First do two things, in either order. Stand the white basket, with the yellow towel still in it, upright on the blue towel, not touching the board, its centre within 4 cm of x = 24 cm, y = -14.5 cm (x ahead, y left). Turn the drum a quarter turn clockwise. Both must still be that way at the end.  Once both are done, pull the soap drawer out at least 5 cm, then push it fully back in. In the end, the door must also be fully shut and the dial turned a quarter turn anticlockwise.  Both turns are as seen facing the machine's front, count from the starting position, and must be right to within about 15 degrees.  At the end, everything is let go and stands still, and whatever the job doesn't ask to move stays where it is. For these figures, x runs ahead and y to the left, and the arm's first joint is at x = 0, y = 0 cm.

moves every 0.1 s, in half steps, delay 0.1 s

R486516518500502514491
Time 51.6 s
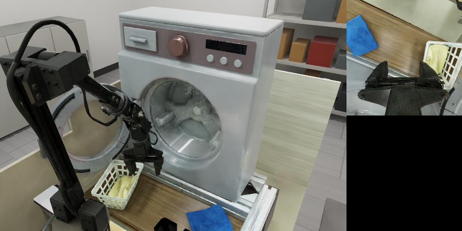C530 R486610383511599504402510519056

R473532531501502526491
R484526522498502518495
R488524517500502516490
R484524522502502520490
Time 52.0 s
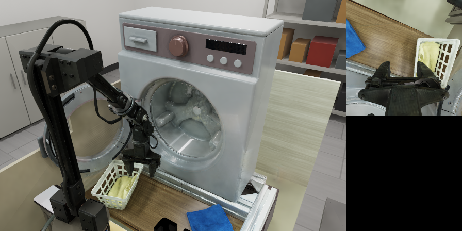C530 R482615387497600503402496521046

R486526520500502518494
R493518511499502512500
R497514506501502510500
R493514509501502510500
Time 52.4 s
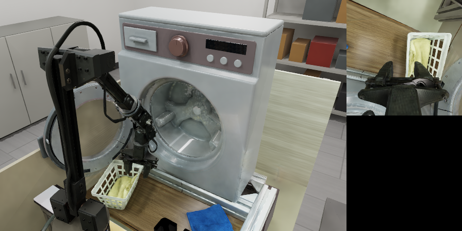C530 R479619391485599504403484521038

R497514506499504508500
R499514506501502508500
R498512504501502508500
R498512504499504508500
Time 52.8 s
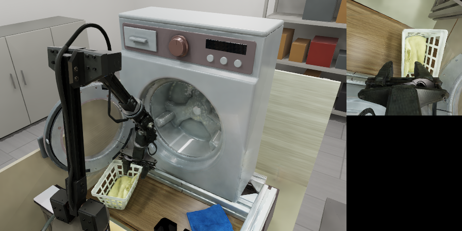C530 R477621393478598505405478521038

R501510506501502508500
R502508500
R504504498
R504502496
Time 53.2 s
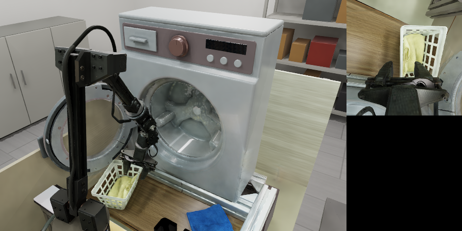C530 R477623394475597506406474521038

R501502494
R504502496
R504502496
R502502496
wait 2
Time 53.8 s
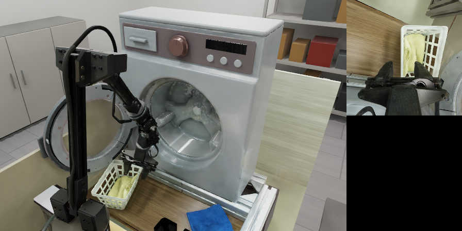C530 R477623394475597506406474522038

hold
R496526500
R490550503
R488552503
R486542502
R490526501
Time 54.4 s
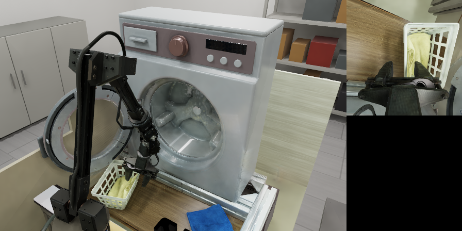C530 R477630395474596507407473524038

R492516501
R492508503500498498462
R494502503500498498462
R494500501500498500477
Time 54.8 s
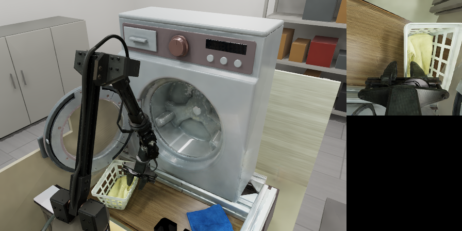C530 R476633395474596507407473524015

R496502500500498500495
R496500500500498500495
R496500502500498498495
R498492498
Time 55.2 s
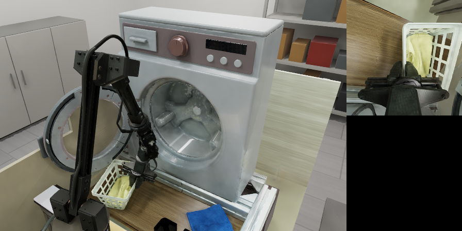C530 R476633395474596507407473524007

R502484496
R520482478
R532480466
R534482464
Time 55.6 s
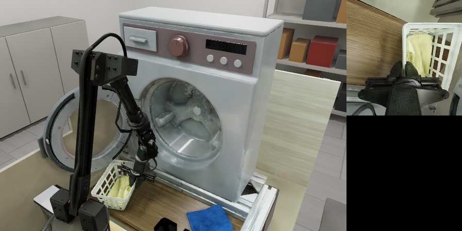C530 R477632393475597506406474522007

R526488477
R529476471
R540460457
R531468470
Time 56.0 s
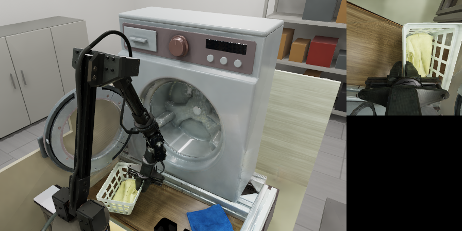C530 R482628387474597505406474522007

R515486490
R504496496
R502498496
R502498496
R502496496
hold
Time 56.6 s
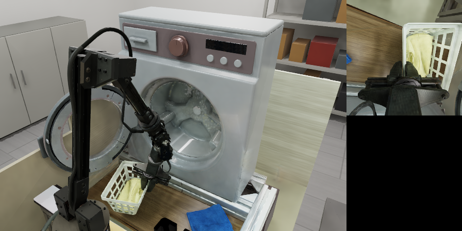C530 R485626384475597506406474523007

hold
hold
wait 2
R527498487500506500495
R555496474500510502495
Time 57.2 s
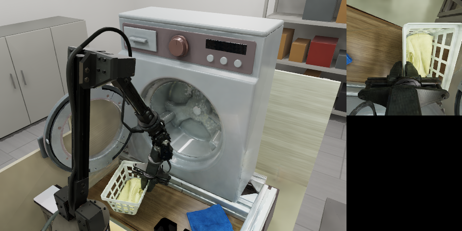C530 R486625383475597506406474523007

R567496472502516500495
R565498473500518500495
R567498472500516500495
R565500471500514500495
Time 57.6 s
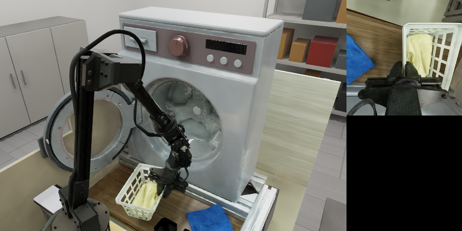C530 R498624377475596509409473531007

R567500470500514500495
R569502470500516500495
R565504469500516500495
R567504468500514500495
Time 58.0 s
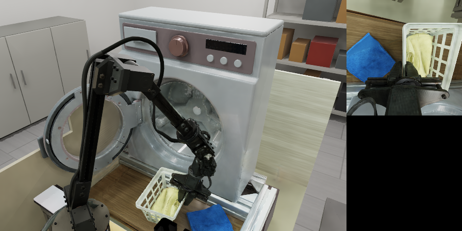C530 R511624371476596511412473540007

R567504470500514500495
R565506469500514500495
R565506467500516500495
R567506466500514500495
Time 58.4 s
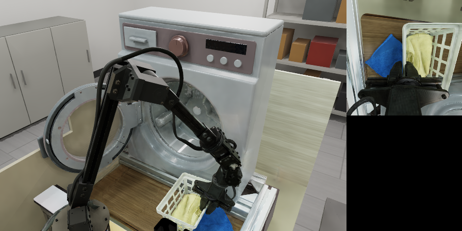C530 R523624365477596513416473548007

R565506467500514500495
R542530481500508500495
R522552496
R506540503500500502517
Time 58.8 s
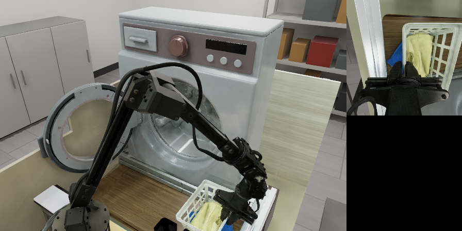C530 R533627359477596515420473554007

R506516503500500498517
R505506506500500498512
R504504504
R505504506
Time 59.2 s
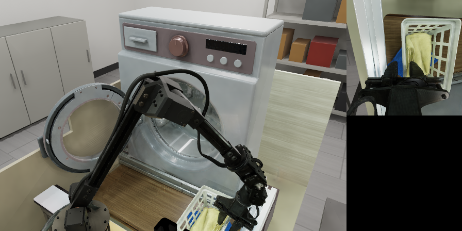C530 R533630359476596514420472553022

R504504504
R502504504
R512456497513504490500
R523408489526508481500
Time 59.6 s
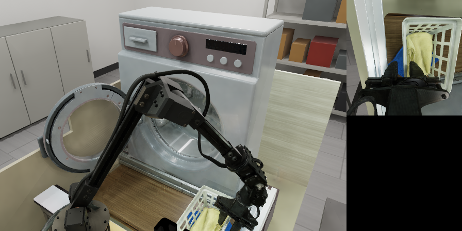C530 R534630359477596516420472553022

R519430488517508486500
R507472487504506496500
R494500499
R492500501
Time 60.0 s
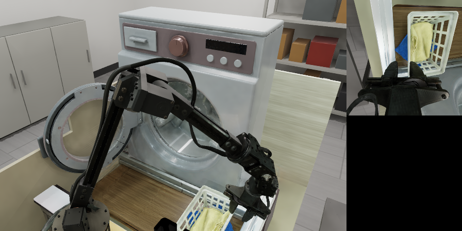C530 R539618358489596525419476554022

R492500501
R492500501
R496500500
hold
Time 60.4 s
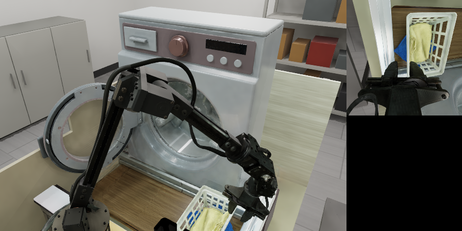C530 R539619358487596525419475554022

hold
R495484507502502484500
R491472511502504468500
R492462515501502458506
R487460526501496458506
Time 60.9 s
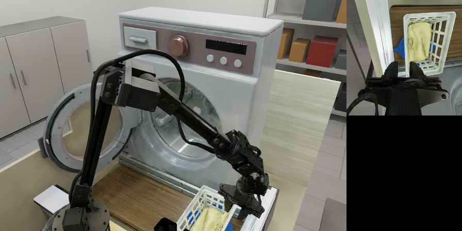C530 R537616358500596527419484556023

R478464535499494458507
R476464537499492458500
R473466543502488460505
R471466546504486459500
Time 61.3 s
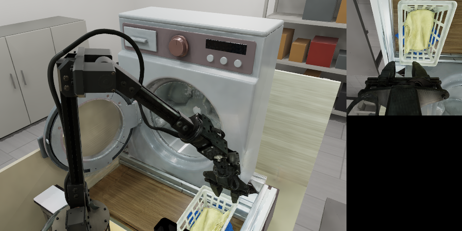C530 R533609364527593527416508554031

R469468548504484461505
R468470552502482462500
R468474556504480461505
R466476558504478463500
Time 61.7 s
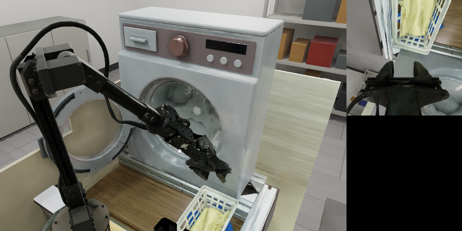C530 R527603373547582533416530546037

R466480560504478463506
R469480566504478463500
R474482569504480463505
R478486571502482464500
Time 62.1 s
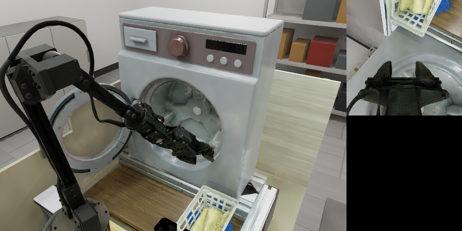C530 R521599385562566542422551536043

R488496570500486464500
R496506569498490464500
R513512561498500464500
R527514557498504464500
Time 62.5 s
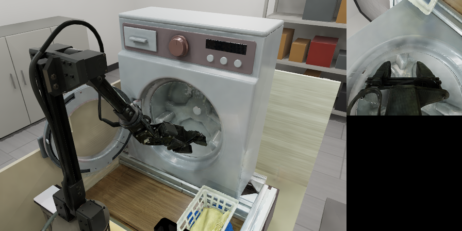C530 R519599397575548546436570532045

R542520550497504476500
R553526542496502486500
R552518532499504488500
R536510518501504492500
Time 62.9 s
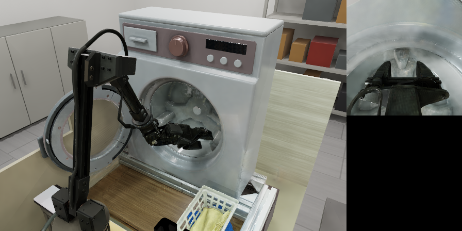C530 R526603407582537544447579532045

R527506509
R517500504502500496475
R510498501500502498475
R508494501500502498486
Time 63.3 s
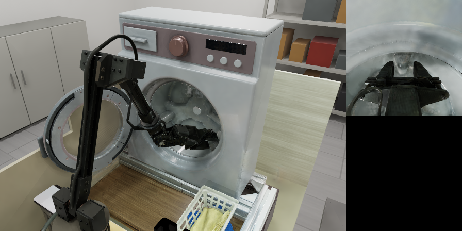C530 R530604409583535543449580532031

R504498502502500498494
R504498502502500498493
R504496502502500498493
R497510506510500513504
R489522509519502526500
R483526512522500534490
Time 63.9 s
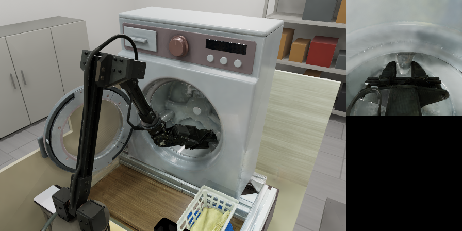C530 R530605409581538544446577535028

R481526514522500532490
R482524516522500532504
R480522516522500532500
R478520517522500532500
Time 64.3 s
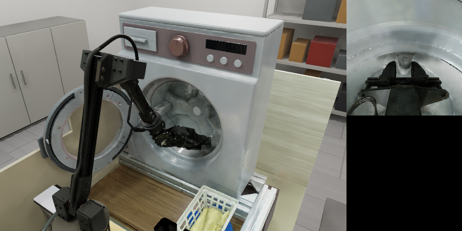C530 R526610412571549551430555545028

R476520519522500532490
R476516521522500532490
R476514519522500532504
R472512519522500532500
